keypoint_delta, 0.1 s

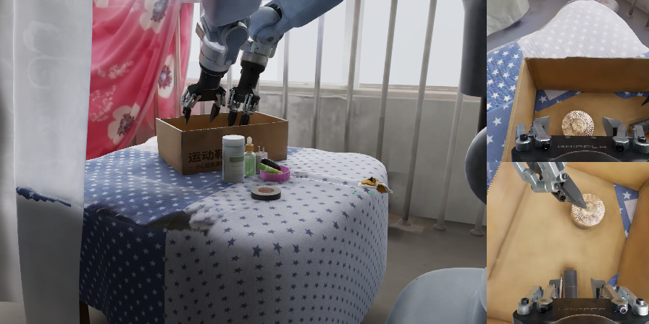R -23 229 1157, -27 96 -12, -70 -11 71, 37. L -116 189 1080, -27 81 52, 88 -1 47, 67. Camera 298, 0 27 96, 100 0 0

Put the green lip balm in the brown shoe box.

R512443496487501503487495514 L505449479512495507499495513
